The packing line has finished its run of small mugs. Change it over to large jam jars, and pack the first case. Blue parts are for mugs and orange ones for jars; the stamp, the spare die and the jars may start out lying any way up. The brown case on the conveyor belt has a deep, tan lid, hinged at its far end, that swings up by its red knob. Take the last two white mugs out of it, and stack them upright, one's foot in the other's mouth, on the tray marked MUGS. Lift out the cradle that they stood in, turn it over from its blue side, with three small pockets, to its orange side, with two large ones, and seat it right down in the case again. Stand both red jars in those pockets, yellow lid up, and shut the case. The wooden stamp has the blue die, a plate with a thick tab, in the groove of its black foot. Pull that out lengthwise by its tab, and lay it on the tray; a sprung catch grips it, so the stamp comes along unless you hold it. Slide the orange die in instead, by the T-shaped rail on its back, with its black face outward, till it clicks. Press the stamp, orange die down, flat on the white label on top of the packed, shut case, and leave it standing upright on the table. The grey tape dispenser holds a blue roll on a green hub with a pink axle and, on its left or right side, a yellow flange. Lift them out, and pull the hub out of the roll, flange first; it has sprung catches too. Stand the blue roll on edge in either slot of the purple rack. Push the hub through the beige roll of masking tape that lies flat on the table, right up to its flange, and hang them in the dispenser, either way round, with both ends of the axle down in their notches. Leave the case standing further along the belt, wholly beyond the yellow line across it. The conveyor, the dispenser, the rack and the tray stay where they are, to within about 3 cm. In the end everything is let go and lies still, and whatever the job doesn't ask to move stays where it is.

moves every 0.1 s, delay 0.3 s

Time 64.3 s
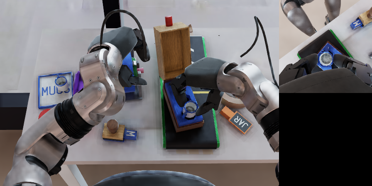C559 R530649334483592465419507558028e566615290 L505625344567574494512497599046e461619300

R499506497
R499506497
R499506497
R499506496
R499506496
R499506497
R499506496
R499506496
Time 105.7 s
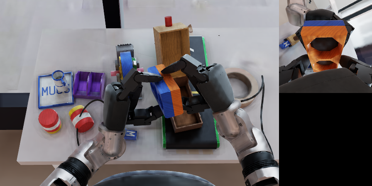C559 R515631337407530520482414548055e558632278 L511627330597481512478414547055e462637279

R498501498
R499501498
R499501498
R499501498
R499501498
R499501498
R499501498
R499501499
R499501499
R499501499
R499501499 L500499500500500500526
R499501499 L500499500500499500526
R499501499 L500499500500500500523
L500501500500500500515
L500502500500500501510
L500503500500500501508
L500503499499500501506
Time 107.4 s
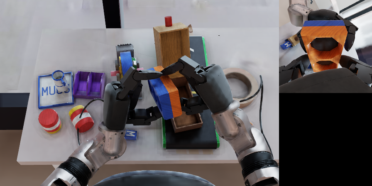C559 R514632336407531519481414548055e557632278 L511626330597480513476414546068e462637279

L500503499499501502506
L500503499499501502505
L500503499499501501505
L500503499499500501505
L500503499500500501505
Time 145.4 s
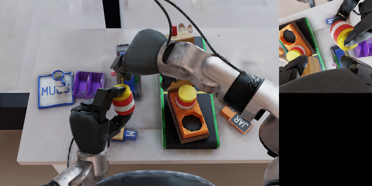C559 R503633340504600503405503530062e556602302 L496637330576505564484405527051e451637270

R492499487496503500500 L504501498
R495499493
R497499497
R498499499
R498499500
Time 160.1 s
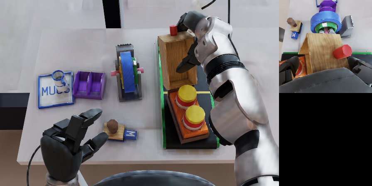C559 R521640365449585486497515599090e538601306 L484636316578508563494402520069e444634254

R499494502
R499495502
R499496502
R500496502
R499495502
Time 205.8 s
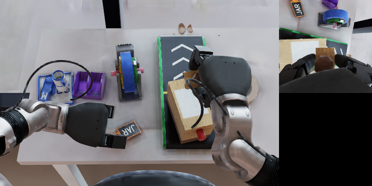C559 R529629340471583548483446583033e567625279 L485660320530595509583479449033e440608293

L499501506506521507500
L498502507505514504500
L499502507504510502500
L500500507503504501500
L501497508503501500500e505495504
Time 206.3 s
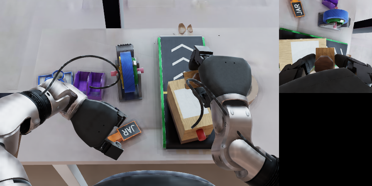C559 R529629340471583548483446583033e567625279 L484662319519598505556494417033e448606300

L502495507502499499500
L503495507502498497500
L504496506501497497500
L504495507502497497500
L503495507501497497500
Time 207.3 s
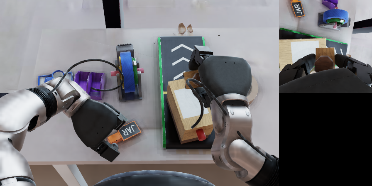C559 R529629340471583548483446583033e567625279 L483663320516598506548497412033e451606302

L504495506501497497500
L503495507501497497500
L503495507501497497500
L504495506501497497500
L504495506501497498500
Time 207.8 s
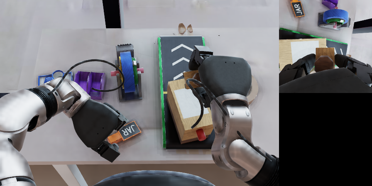C559 R529629340471583548483446583033e567625279 L483663320516598506548498412033e451606302

L504495506501497498500
L504496507501497498500
L504495507502498497500
L504495507502498497500
L503495506502498497500
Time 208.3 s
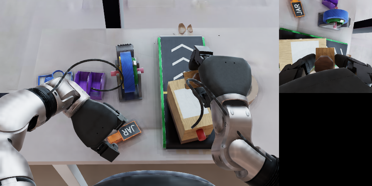C559 R529629340471583548483446583033e567625279 L483663320516599506549498413033e451606302

L503495506501497498500
L503495506501497498500
L503496507501497498500
L504495507502497497500
L504495507502498497500
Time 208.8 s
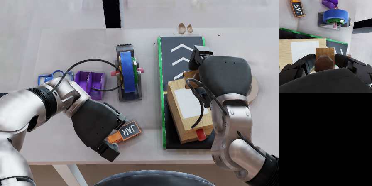C559 R529629340471583548483446583033e567625279 L483663320516598506549498413033e451606302

L504495506502498497500
L504496506501498498500
L504496506501497498500
L503496507501497498500
L503495507501497498500
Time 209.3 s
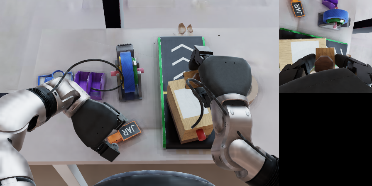C559 R529629340471583548483446583033e567625279 L483663320516598507548498413033e451606302

L503495507501497498500
L503495506501497497500
L503495506502498497500
L506501509503496496500
L507508511504494495500
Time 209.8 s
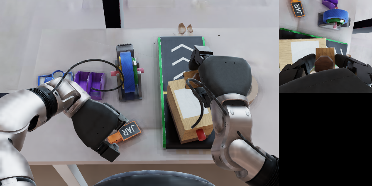C559 R529629340471583548483446583033e567625279 L483663320516599506548497413033e451606302

L507511512503494496500
L506509513503495497500
L505505511502497498500
L501503510502497498500e509500504
L501500508502497498500e506497504
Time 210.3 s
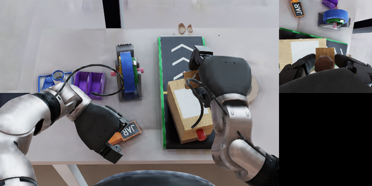C559 R529629340471583548483446583033e567625279 L485667320518598507550497414033e453609302

L501498507502496498500
L502497506502497498500
L502497507502497499500
L502497507501497499500
L502497507501497499500
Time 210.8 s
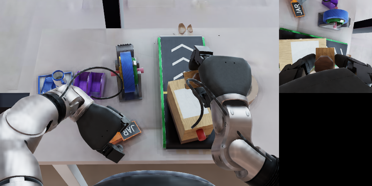C559 R529629340471583548483446583033e567625279 L485669321519598508551497414033e456610303

L502497507501497498500
L502497506502497498500
L502497506502497499500
L502497506502497499500
L502497507501497499500
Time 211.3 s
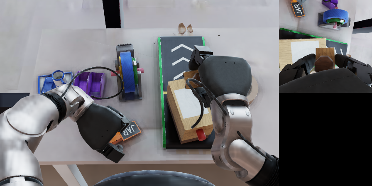C559 R529629340471583548483446583033e567625279 L485669321519598508550497414033e456610303

L502497507501497498500
L502497506501497498500
L502497506502497498500
L502497506502497498500
L502497506501497498500
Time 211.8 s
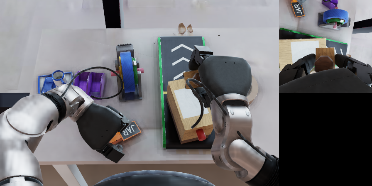C559 R529629340471583548483446583033e567625279 L485669321519598508550497414033e456610303

L502497506501497498500
L502497506501497498500
L503497506501497499466
L503497506501497499466
L502497506501497498477
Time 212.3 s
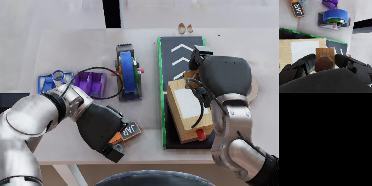C559 R529629340471583548483446583033e567625279 L485669321519598508550498414033e456610303

L502496506502497498486
L502496506502497498486
L503497506502497498486
L504496507501497498490
L503496507501497498490
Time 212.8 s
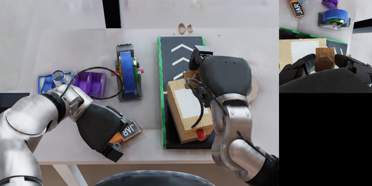C559 R529629340471583548483446583033e567625279 L485669321518598508551498414017e456610303

L503496507501497498490
L503496507501497498490
L503497507501497498490
L503496506502497498490
L503496506502497498490
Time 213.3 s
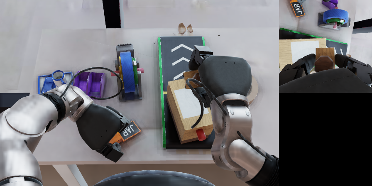C559 R529629340471583548483446583033e567625279 L485669321518598508551498414017e456610303

L504496506502497498490
L504496507501497498490
L504496507501497498490
L504496506501497498490
L503496507502497498490
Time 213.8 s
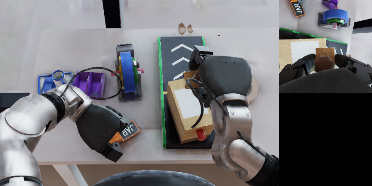C559 R529629340471583548483446583033e567625279 L485669321518598509551498414017e455609303

L503497506502497498490
R497497500502498507490 L503488508501496498490
R493495499505496514490 L504479508500494498490
R488490499508494524490 L506475509493484496490
R484485499510492530490 L508476509488475494490
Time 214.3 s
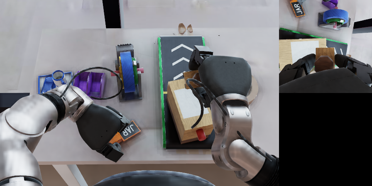C559 R529629340470582548483446582033e566625279 L485669321518598508551498414017e455609303

R482482500512491534490 L509476511485468491490
R483482500512491535490 L509474512484465489490
R483483499512491535490 L510471512484465487490
R483484499511491533490 L510470510483465485490
R485487498509492529490 L510466511484466482490
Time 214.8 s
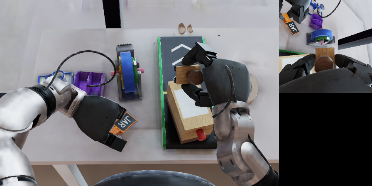C559 R523624340439558554500431573033e562632272 L485662322519598499572485432017e451605302

R487490498508492525490 L511463512485467480490
R491494497506494519490 L511458512486468477490
R493496497504495515490 L511455512487469475490
R495498497502497509490 L512449512487472471490
R496500498500498505490 L511446513488474469490
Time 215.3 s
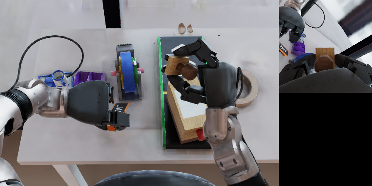C559 R517618340418517554524425561033e555636269 L487651324538592487590460481017e443604297

R497500498 L511441512487480466490
R497500498 L509439511486484464490
R497500498 L508437510485491463490
R497500498 L507438508484496463490
R497500498 L506439508484503464490e504506504
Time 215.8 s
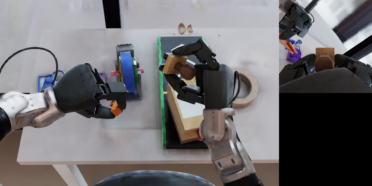C559 R516617340415508553529425559033e553637269 L491633325573567488568431524017e435602290

R497500498 L506439509483507465490e508508508
R497500498 L505445510485511469490
R498500498 L504452511486512473490
R498500498 L503464510489511479490
R498500498 L501474511491508483490
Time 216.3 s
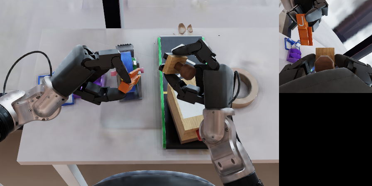C559 R516617340415508553530425559033e553637269 L495612326593522471534419548017e436603291

R498500498 L502483511495504489490
R498501498 L503488513499500493490
R498501498 L500490511501498496490
R498501499 L498490508502497497490
L496490506502497497490
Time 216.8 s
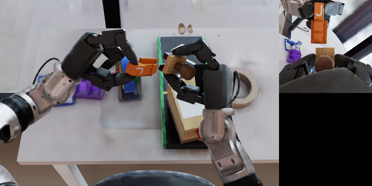C559 R516617340415507552530425559033e553637269 L498603328589495454526423558017e442606296

L497490506503497497490
L497490506503498497490
L497490505503498497490
L497490505503498497490
L497489505502497496490
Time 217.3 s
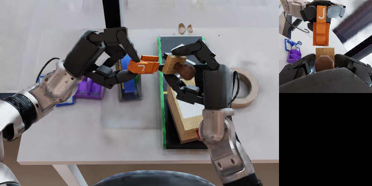C559 R516617340415507552530425560033e553637269 L499603329589494454525423559017e443606296

L497489505502497496490
L497490505502498497490
L497491505502498498490
L497491505503498497490
L497490506502497497490
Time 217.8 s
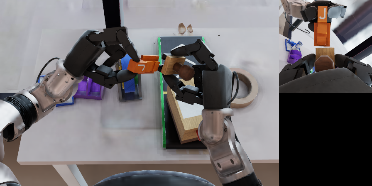C559 R515617340415507552530426560033e553637269 L499603329589494454525423558017e443606296

L497490506503497497490
L497490505502497497490
L497490505502498497490
L497491505502498497490
L497491505503498497490
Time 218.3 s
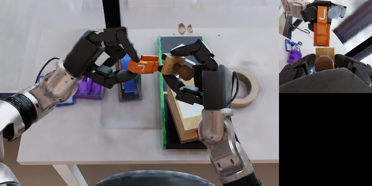C559 R515617340415507552530426560033e553637269 L499603329589494454525423558017e443606296

L497490506503497497490
L497490505502498497490
L497490505502498497490
L497490505502498497490
L497490506502497497490
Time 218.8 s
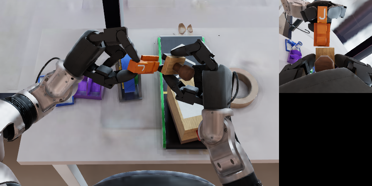C559 R515617340415507552530426560033e553637269 L499603329589494454525423558017e443606296

L497490506502497497490
L497490506502497497490
L497490505503498497490
L497490505503498497490
L497491505502498497490
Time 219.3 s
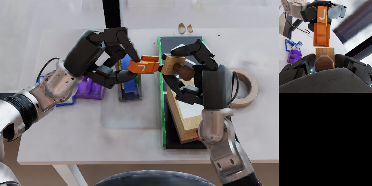C559 R515617340415507552530426560033e553637269 L499603329589494454525423559017e443606296

L497491504502498497490
L497491504502498497490
L498492504502498497490
L498492504502498497490
L498492503502498497490
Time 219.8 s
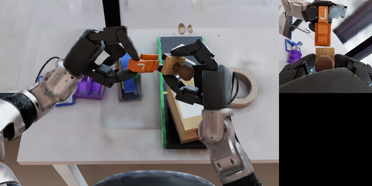C559 R515617340415507552530426560033e553637269 L499603330589494455525422558017e443606296

L498493503502499498490
L498493503
L498493503
L498492503502498497490
L498492504502498497490
L498492503502498497490
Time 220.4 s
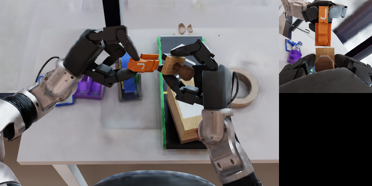C559 R515617340415507552530426560033e553637269 L499603330589494455525422558017e443606296

L498493503
L498493503
L498493503
L498493503
L498493503503501497490
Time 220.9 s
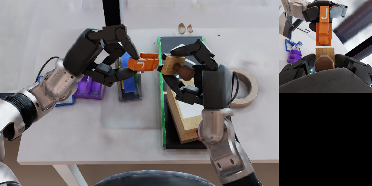C559 R515617340415507552530426560033e553637269 L499602330589493455523422558017e443606297

L499491503503504495490
L498490504503503493490
L496490505503501494490
L496492504502499496490
L496493504502499497490
L497494503501498497490
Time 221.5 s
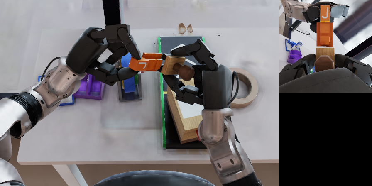C559 R515617340415507552530426560033e553637269 L499602330586492450524421556017e445607298

L497494504501498497490
L497494504501498497490
L497494503501498497490
L497494503501498497490
L497494503501498497490
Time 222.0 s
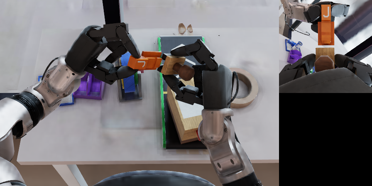C559 R515617340415507552530426560033e553637269 L499601330586491450524420555017e446608298

L498494503501499498490
L498494503501499498490
L497494503501498498490
L497494504501498497490
L498494503501498497490
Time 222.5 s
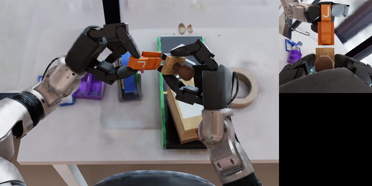C559 R515617340415507552530426560033e553637269 L499601330586491450524420555017e446608298

L498495503502499498490
L497494503502498498490
L497494503502498498490
L497494503501498497490
L498495502
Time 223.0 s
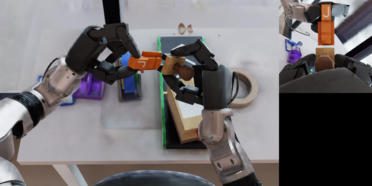C559 R515617340415507552530426560033e553637269 L499601330586491450524420555017e446608298

L498495503
L498495503
L498495503
L497494503501498498490
L497494503501498498490
L498494503
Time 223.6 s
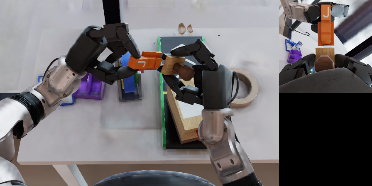C559 R515617340415507552530426560033e553637269 L499601330586491450523420555017e446608298

L498495503
L498495503
L499496503502501498490
L499498504502503498490
L498497507502502496490
L498498508502500496490
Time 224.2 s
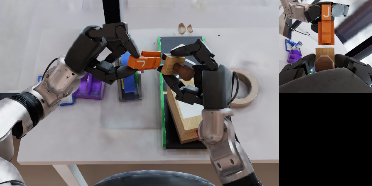C559 R515617340415507552530426560033e553637269 L499601330586491450524420555017e446608298

L500499508501498497490
L502500508501498498490
R499498499 L503501508
R498497498 L504502509
R497497497 L501501508499497499490
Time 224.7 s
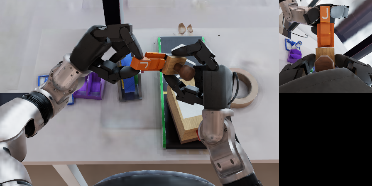C559 R516618340415508553531426560033e553637269 L500603331583490445525419553017e450610299

R496496497502497500490 L500500507498497499490
R495495497502497500490 L499499506498497499490
R495495497502497500490 L499499506498497499490
R495495497502497501490 L499499505
R495495497502497501490 L499500505
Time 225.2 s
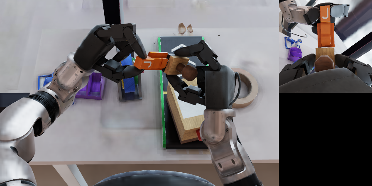C559 R517618341416509554531427560033e553637269 L501603331583490445524418551017e452612300

R495495497502498501490 L499500504
R496495497502498501490 L499500505
R496495497502498501490 L500500504
R496495497502498501490 L499500505
R496495497502498501490 L500500504
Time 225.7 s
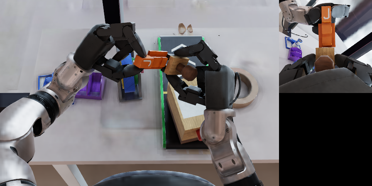C559 R517618341416509554531427560033e553637269 L501603332583489446523418552017e452612300

R496495497502498500490 L499500505
R496495497502498500490 L500501504
R496495498502498500490 L499501504
R496496498502498501490 L500501504
R496496498502498501490 L500501504
R496496498502498501490 L500501504
R496496498502498501490 L500501504
R496496498502498500490 L500500504
R496496498 L500501504
R496496498 L500501505
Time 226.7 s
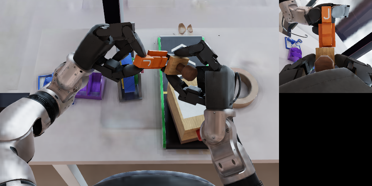C559 R517618340416509554531426560033e553637269 L501603332583489446523418552017e452612300

R496496498 L500501505
R496496498 L500501504
R496496498 L497497502
R497496498 L494494501
R498497499 L493494501499499501490
R501499501 L495494500
R503501503 L498495501
R504502503 L499496501
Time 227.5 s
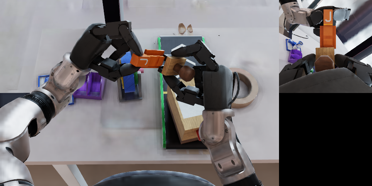C559 R515617339414508551529425560033e553637269 L500602332584489447523418553017e450611300

R505502504 L500497502
R504503504 L500497502
R505503504 L500497502
R505503504 L500497502
R505503504 L500497503
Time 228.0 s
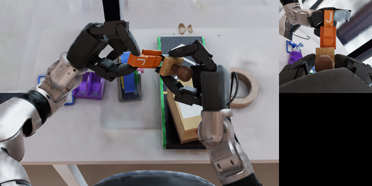C559 R514616339414507550528425560033e553637269 L499601331584489446524419553017e449610299

R505503504 L500498503
R505503504 L500498503
R504503504 L500497502
R504503503 L500497502
R504503503 L500497502
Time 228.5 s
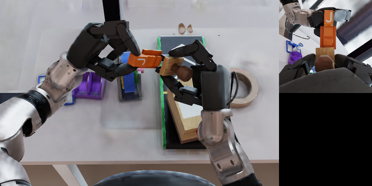C559 R515616339414507550528425560033e553637269 L499601331584489446524419553017e449610299

R504503503 L500497502
R504503503 L500497502
R504503503 L500497502
R504503503 L499497502
R504503503 L499497502
R504503503 L499497502
R504502503 L499497502
R504502503 L499497502
R503502502 L499497502
